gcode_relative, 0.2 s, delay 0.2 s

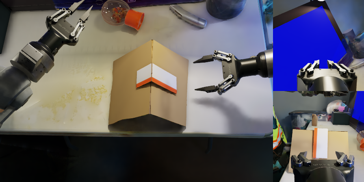R 478 -61 128, -2 95 -32, 100 2 2, 85. L 608 232 311, 87 -47 -16, -48 -71 -52, 24. Camera 153 1 864, 35 14 -93, 4 -99 -14

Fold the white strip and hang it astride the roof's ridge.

T1 G91 G1 X-0.8 Y-3.2 Z2.3 A0.0 B0.2 C0.1 S84.7
T2 G91 G1 X0.0 Y0.0 Z0.0 A0.0 B0.0 C0.0 S24.4
